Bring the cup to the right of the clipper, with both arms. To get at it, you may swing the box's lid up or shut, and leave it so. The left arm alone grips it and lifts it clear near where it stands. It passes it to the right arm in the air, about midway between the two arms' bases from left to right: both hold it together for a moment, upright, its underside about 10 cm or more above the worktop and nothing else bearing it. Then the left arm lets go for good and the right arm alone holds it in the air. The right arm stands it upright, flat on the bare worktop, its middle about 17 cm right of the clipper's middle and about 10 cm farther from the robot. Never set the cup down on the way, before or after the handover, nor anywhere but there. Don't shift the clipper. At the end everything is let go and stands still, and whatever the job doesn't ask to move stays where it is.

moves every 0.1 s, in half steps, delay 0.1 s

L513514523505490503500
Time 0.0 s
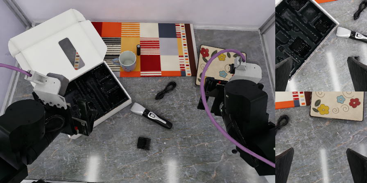C569 R564634296517559579598495483087 L463627284532556576595482474086

L526530546509480505500
L537540565513472507500
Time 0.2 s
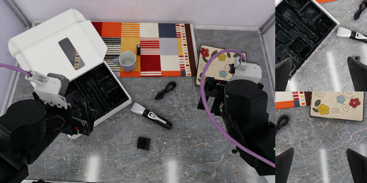C569 R564634296517559579598495483087 L463628284531557576595483474086

L540534581521464506500
L536526589527458504500
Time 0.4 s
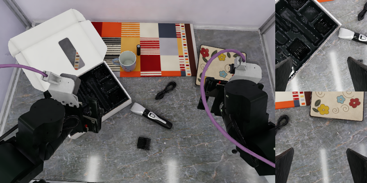C569 R564634296517559579598495483087 L467634287525559577597487478086

L534514590531456501500
L533506592536456500500
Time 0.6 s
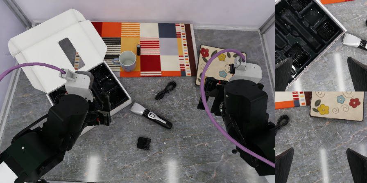C569 R564634296517559579598495483087 L470640293517559579598492485086

L534506593534456501500
L534510590532456502500
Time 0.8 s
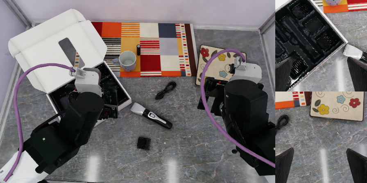C569 R564634296517559579598495483087 L473643298509555583600495492086

L535508588531456501500
L537498591534456498500
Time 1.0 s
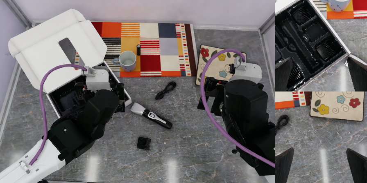C569 R564634296517559579598495483087 L476650303500553585600500500086

L543482594539456494500
L544480593540458496500
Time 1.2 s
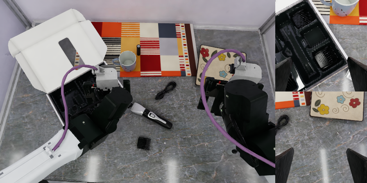C569 R564634296517559579598495483087 L479654309491549587600503508086

L544486590539458497500
L541490585536458500500
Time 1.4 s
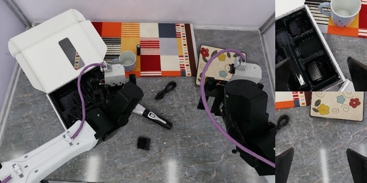C569 R564634296517559579598495483087 L482657315484544588599504516086

L539494584536458500500
L538494580534458501500
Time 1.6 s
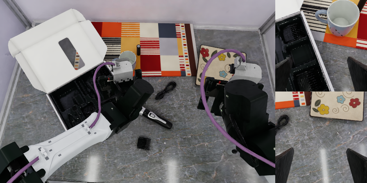C569 R564634296517559579598495483087 L486660321476539589597505524086

L533496573531460501500
L523486554526466500500
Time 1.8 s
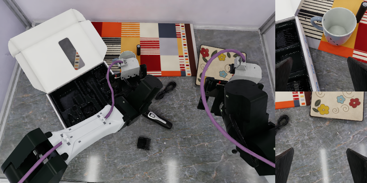C569 R564634296517559579598495483087 L489662327468534589595505532086

L515486541522470502500
L508486532519474505500
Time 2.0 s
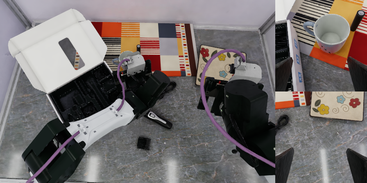C569 R564634296517559579598495483087 L492664331463530588592503538086

L509488531518476506500
L507494525513478507500
